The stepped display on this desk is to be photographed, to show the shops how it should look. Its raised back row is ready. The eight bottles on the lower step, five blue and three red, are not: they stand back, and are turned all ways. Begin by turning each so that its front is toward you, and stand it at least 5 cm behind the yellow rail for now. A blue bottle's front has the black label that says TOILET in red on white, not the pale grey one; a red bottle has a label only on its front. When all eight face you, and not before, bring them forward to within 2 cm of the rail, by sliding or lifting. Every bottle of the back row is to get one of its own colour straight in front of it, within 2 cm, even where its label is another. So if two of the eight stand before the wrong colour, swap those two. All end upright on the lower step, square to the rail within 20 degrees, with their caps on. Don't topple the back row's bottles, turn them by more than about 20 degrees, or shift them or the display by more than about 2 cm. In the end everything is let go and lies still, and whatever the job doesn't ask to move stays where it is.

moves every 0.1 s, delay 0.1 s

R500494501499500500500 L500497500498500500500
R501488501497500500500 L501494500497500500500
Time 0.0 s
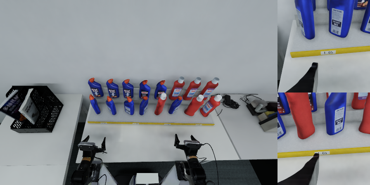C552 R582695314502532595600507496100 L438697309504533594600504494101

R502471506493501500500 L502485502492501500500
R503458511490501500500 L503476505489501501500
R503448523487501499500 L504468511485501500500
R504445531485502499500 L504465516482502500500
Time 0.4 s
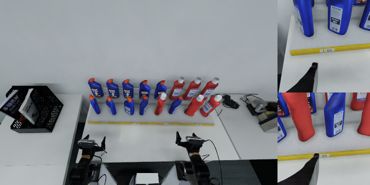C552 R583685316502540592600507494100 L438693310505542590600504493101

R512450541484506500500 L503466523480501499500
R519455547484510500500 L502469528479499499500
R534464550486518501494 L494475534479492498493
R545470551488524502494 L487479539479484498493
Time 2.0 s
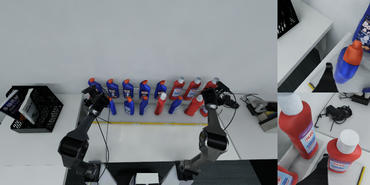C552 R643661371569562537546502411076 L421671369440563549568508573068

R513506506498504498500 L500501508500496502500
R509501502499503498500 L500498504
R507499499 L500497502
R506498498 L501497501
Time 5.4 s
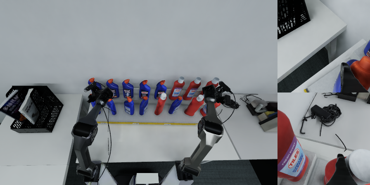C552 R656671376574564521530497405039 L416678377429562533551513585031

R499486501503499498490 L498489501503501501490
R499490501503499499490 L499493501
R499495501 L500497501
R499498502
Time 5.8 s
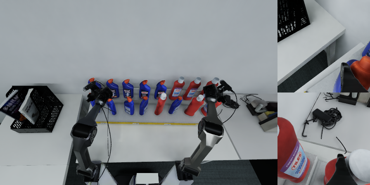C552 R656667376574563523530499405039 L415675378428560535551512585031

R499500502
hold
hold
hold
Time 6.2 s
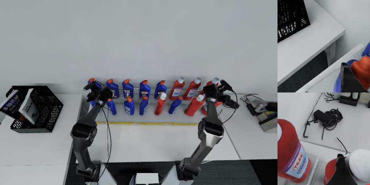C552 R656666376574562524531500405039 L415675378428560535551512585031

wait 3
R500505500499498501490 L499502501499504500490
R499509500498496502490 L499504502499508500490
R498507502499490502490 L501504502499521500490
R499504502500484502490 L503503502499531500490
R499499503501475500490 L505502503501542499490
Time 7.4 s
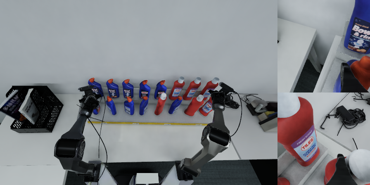C552 R655669377560564548562501421039 L415676377459563566589511544031

R499490508505474498490 L505486510509526498490
R500491508505476499490 L503488509508522497490
R500491508505476499490 L502490509507520496490
R499490508505474499490 L502487510508524496490
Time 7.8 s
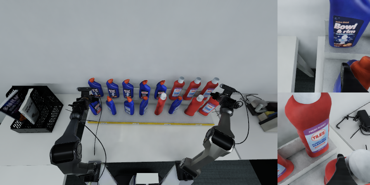C552 R654668378540564566585502447039 L416678377488564576599509508031

R497490509506471500490 L503485511508527496490
R496492510506469501490 L505484512509538496490
R495493511506467501490 L508482513509546495490
R495494510506472502490 L509481510510545495490
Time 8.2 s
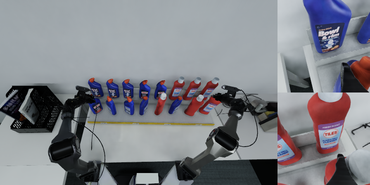C552 R653666378517562577597502477039 L417677378518562576595508471031

R494493509505477502490 L511482507509541495490
R495494507505484503490 L511485505507529494490
R495494506505489504490 L511486505506519493490
R497501506505495505490 L508494505504509491490
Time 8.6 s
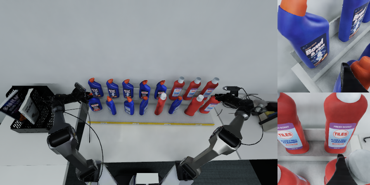C552 R653666379499561579600500501039 L417675379548560565575511435031

R500507507505499506490 L505500505503503490490
R501511507505500506490 L502504507503499490490
R501515506505500506490 L501506508503498490490
R501520504502500507505 L502509506501498491505
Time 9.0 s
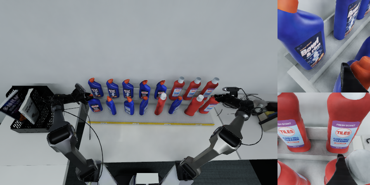C552 R652668379496561579600501504039 L417678379552560561571510430031

R501523503500500507500 L502512505499498492500
R501519503500500508536 L502513505498498492536
R501522503499500508535 L502514504498498492536
R500520500499500507523 L503507501498498492524
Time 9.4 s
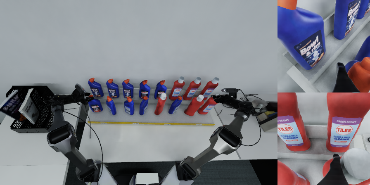C552 R653670380496561579600501504060 L417679379552559561570510430051

R500517498499499507505 L504501498499498492505
R498513493498499507500 L519489495500501493500
R496509488498499507500 L535478491502505495500
R490502483498497506500 L556475490502509496500
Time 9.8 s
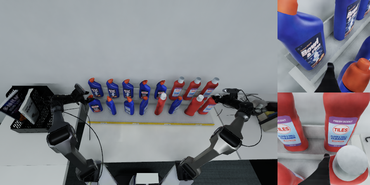C552 R654670379498560580600500503074 L418675378552558563570513430065

R486500478497496506500 L573478490501512497500
R480501478497495506500 L583485491500513497500
R476503480496494507500 L584489493499512498500
R470506484496494507500 L582494496499511499500
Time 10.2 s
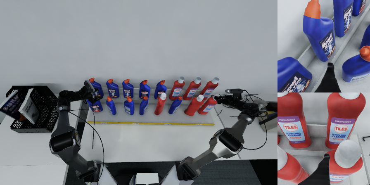C552 R651663372498560580600498504074 L439664375558558558558521421065

R466508487496493507500 L581497498498511500500
R459511491496493506500 L582499499498511501500
R453513496495492506500 L583500500499511501500
R451516501495491506500 L583505501499512502500
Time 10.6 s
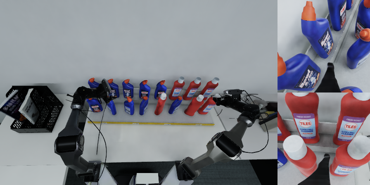C552 R643659367496561579600496508074 L465660373561561550543527414065

R453517504495492506500 L583511502498513502500
R460519506496493506500 L582520503497515504500
R465519507496494506500 L581526503496515505500
R471519506496494506500 L571530503496515505500
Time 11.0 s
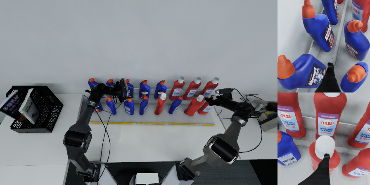C552 R629658367491563577599494516074 L491659374564564543525535410065

R475518505495495506500 L562534501496514505500
R481517504495496506500 L545532499495511504500
R486516503495497506500 L533529497494508503500
R490517503496497507500 L520523497493505501500
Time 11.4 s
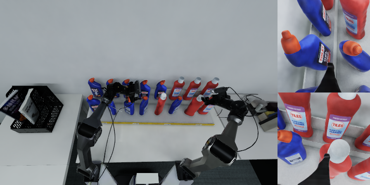C552 R623658368489564576598492520074 L508665375564568536509540409065

R492517503497498507500 L513519497492502499500
R493516503497498507500 L510518496492501498500
R493516503497498507500 L510518496492501497500
R493517502497498507500 L510518496492501497500
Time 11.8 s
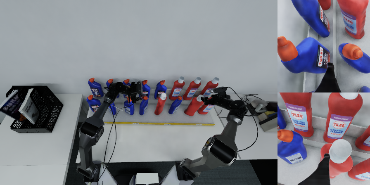C552 R623658368489565575598492521074 L510666376563569534506540409065

R493517502497498507500 L510518496492501498500
R494515502497498507500 L508515496493501498500
R495512502497499506500 L506511496495501498500
R496510502498499504500 L503505497497500499500
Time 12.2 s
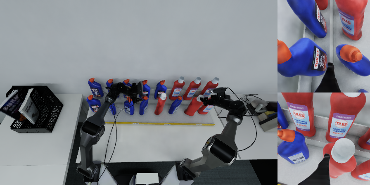C552 R622660368487565574598496521074 L511669375564570531506536407065

R498506501 L501502499
R499502500
R500500500
hold
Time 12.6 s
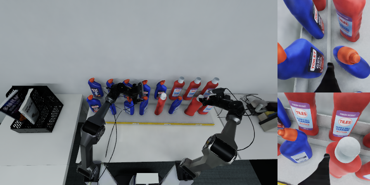C552 R621662368484566573598499522074 L512670375565570529506534406065

hold
R500504506500497499500 L505504503501502499500
R500509513501495498500 L511507505502504499500
R498515520501492498495 L518515507502506499496
R496517525502490498495 L522518508502507499500
R497513523503491497488 L519515507502506499488
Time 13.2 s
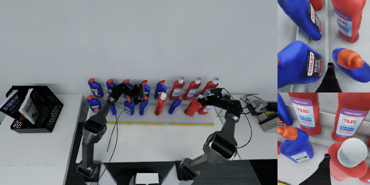C552 R620667372479567571596500528071 L515675376566571526502532405063

R499509518503493497490 L515510506502504498490
R501502511503497497460 L509502505503503498460
R503497507502499497460 L505496504503501498460
R503495504502500498460 L503494504503501499461
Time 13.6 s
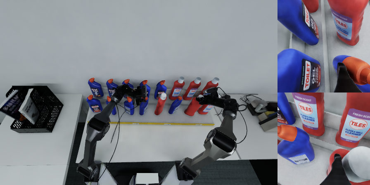C552 R618672376474566570594500535043 L519680377567570522498532405036

R503495504502500498461 L502496503502500499469
R503495503502500498461 L502496502502500499469
R503495503502500498461 L502496502502500499469
R501487502 L501487500
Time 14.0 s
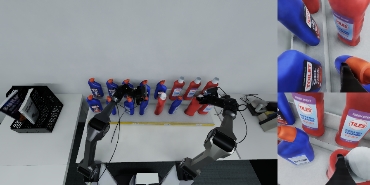C552 R618672377474566570594500535040 L520680377568570523498532405032

R499479501501501499490 L501478499501500499490
R499480500 L501480499
R499481499 L501481499
R499482500503501500490 L501481499502499497490
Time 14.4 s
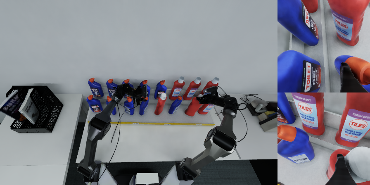C552 R618671377474568568593500535040 L520680377567571521497531405032

R499482500504501500490 L501481499502499497490
R499481501504501499490 L501481499502499497490
R499481501504501499490 L500481499502499497490
R499483501504501499490 L501482500503499497490
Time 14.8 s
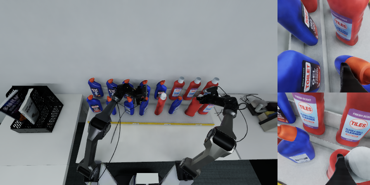C552 R618671377474568568594501535040 L520680377567572520497530405032

R499486500503501499490 L501483501503499497490
R499490499 L501485502504499497490
R499493500 L500487502503499498490
R499496500 L501491502
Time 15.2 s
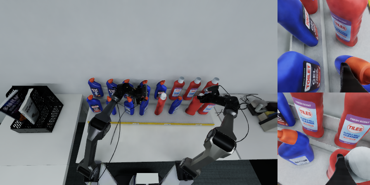C552 R618668377475567570594499535040 L520677376567571521497531405032

L501496502
hold
hold
hold
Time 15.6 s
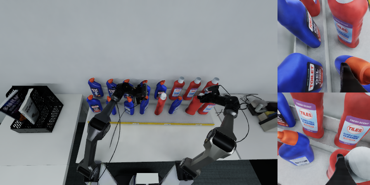C552 R618667377475567570594499534040 L520676377568570522498532405032

hold
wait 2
R502503500500506500490 L499502500500498500490
R504505500500512500490 L499502501501495500490
R508504501501527499490 L498502502501488500490
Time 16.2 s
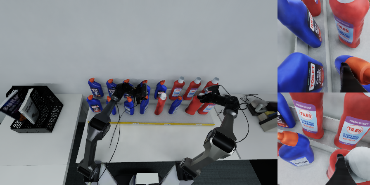C552 R618667377477566571595499532040 L520676377568570523499532405032

R512503501501539498490 L498501503501482500490
R514500502502544497490 L496499506502470500490
R515496502504543496490 L494498508502461500490
R515495503504539496490 L494496509503458499490
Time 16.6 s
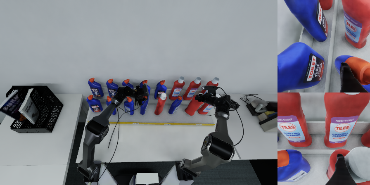C552 R618668378505567574600499494040 L520676377560570538521532408032

R514495504503536495490 L494494510504458499490
R515494503503538494490 L492495511505460500490
R516492503503541493490 L491495512505461501490
R518491503504543493490 L489494512505465502490
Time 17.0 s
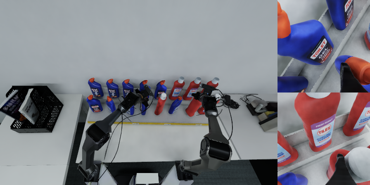C552 R620668377536568564588498452040 L519676378536570561560533427032

R518491503503544493490 L489494512505467502490
R517493502502533492490 L489495511505475503490
R515494500500523492490 L490495510505482503490
R511502501500511492490 L488500510504491503490
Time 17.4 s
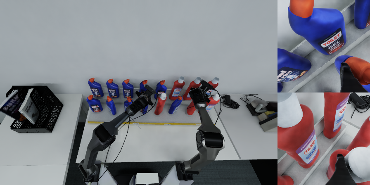C552 R621666378559566546561500421040 L518676379515570570579534450032

R508507503500504492490 L486504511504496502490
R508511503499500492490 L487509510504498503490
R506514504498498492490 L490512509504500503490
R506518503495498493505 L490516508502499505504
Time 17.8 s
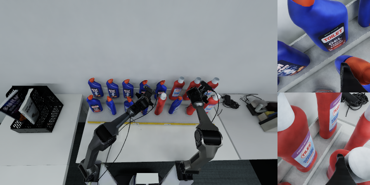C552 R622669377564566540552502415040 L517679379511570570583532455032

R505520502494499494500 L490521507500499507500
R506517502493499494535 L490524506499499508535
R507516502493499494535 L490526505498499509535
R504513499493498495523 L489522501497499509523
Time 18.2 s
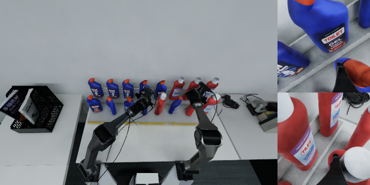C552 R621671378564566541553502415060 L517679379513569571584531455051

R501510496493496495500 L487520498497499509505
R498504493493484496500 L486513493497508509500
R496499489493471496500 L485508490497515510500
R498499489492461495500 L486505490498526510500
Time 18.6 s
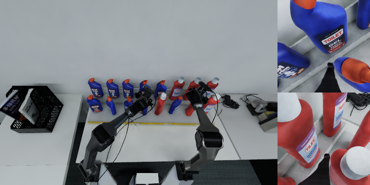C552 R619668377559565547561503421073 L517677378516568571582531451065

R504502489492457495500 L486505493498532510500
R507507491493458495500 L486509496499535510500
R507511493493460495500 L488513497499535510500
R507514494493461495500 L490517498499538510500
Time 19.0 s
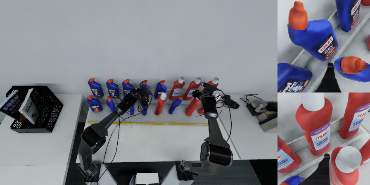C552 R618661374534564569589502454073 L515669375539567564560533428065

R506516495493459496500 L491519497499541511500
R505516495493458497500 L493520496499539510500
R503517496493457498500 L495523495498536509500
R501524497493466499500 L497528495495526508500
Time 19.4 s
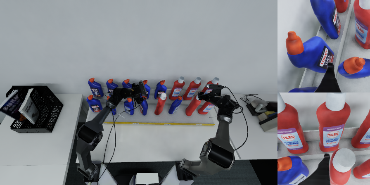C552 R620656373505562579600498496073 L513663375560564548527540412065

R501527497493474500500 L497530495494519508500
R502529497492486501500 L497531496493511507500
R504530497492493502500 L496532497493506507500
R505531497491497502500 L495533499493503507500
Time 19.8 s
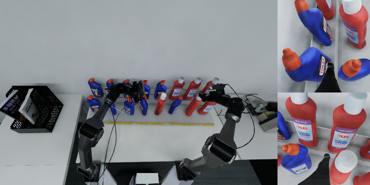C552 R619654373486561578598496521073 L514662374567564537510541410065

R506531497491498502500 L495534500493503507500
R506531498491498502500 L495534500493503507500
R506532497491499502500 L494534500493502507500
R506527497493499502500 L495529500494502506500
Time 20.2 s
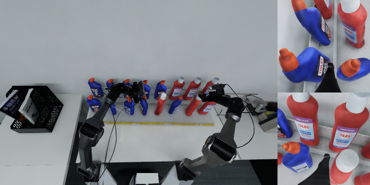C552 R619656373484562577597497523073 L514664374567566535508540409065

R504519497495500501500 L496519499496501505500
R501511498497500500500 L497512499498501503500
R500505499 L498506499
L499503500
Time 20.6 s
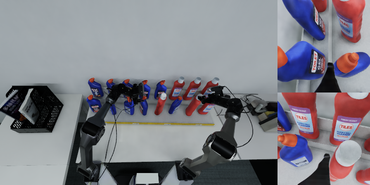C552 R620662372483566573597499523073 L513670374565570531506536407065

hold
hold
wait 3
R496503507501497501500 L507501502501501499500
R493507514502495501500 L514503505502502497500
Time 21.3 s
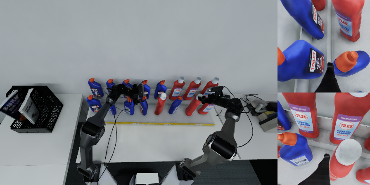C552 R620663372483567573597499523073 L513670374564570531505536407065

R494513521503492500495 L520511508502503497496
R494515525504491499495 L523516511503505498500
R497512522503492499488 L521514508503505498488
R497507518503494499491 L518510505502504498490
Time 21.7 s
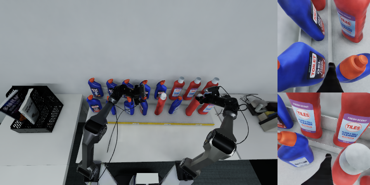C552 R618669377477566571595500531067 L516676377566570529503536407060

R498500512503497499460 L513502503502503498460
R498496507503498499460 L510496501502501498460
R499494505503499499460 L507493500502501498461
R500494504503499500462 L507493499502501498470
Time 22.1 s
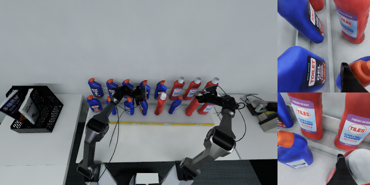C552 R618671380475566571594499534039 L518680378566569528500537407031

R500494504503500500462 L507493499502501498470
R500494504502500500462 L507493499502501498470
R501487501 L503486499501501499490
R502481498500500500490 L500480498
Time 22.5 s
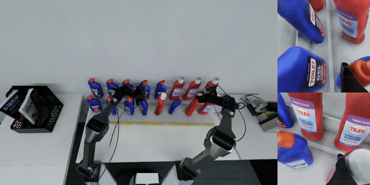C552 R618671380475566571594499535039 L519680378567569528500537407031

R501482497 L498481498
R500482497 L498482498
R499483498 L498482499
R500483499503501499490 L498482500
